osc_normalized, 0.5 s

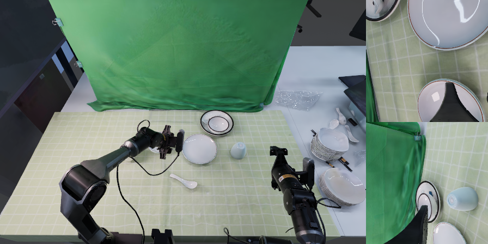R 265 -323 218, 83 -9 -55, -56 -18 -81, 98. L 382 79 124, 44 -25 -86, -87 11 -48, 37. Camera -104 -9 875, 63 4 -77, 6 -100 -1

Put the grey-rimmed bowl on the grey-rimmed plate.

[-0.004, -0.004, 0.001, 0.006, -0.004, -0.006, -1.00, -0.023, 0.286, -0.010, 0.156, 0.045, -0.100, 0.27]
